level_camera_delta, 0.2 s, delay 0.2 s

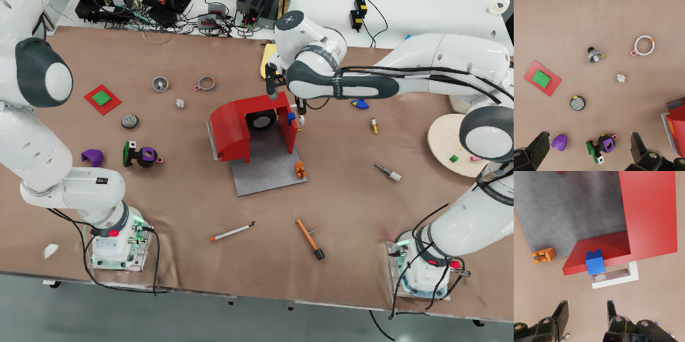R 162 842 661, 23 97 4, -7 -2 100, 41. L -396 631 869, -5 100 -6, 99 4 -11, 85. Camera 1110, 1 90 44, 100 -1 0

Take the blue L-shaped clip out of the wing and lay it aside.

R471510501499487496501
